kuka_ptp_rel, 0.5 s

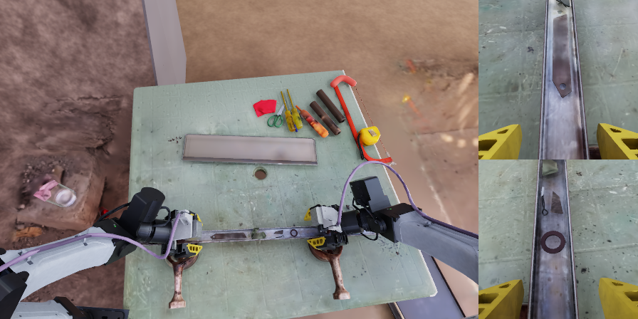R joints 21 101 48 -19 -50 -66, 259 -168 53, -7 79 -61, 100 10 1, 55. L joints -32 91 33 7 39 38, 224 137 52, 7 -79 -61, -99 -10 2, 55. Camera 70 32 804, 46 1 -89, 6 -100 2

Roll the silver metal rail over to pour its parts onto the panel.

R: PTP_REL {A1 -0.01, A2 0.29, A3 0.40, A4 -0.75, A5 -0.02, A6 -0.77}
R: GRIP(54.0)
L: PTP_REL {A1 -0.04, A2 0.00, A3 -0.21, A4 0.23, A5 0.00, A6 0.00}
L: GRIP(54.8)
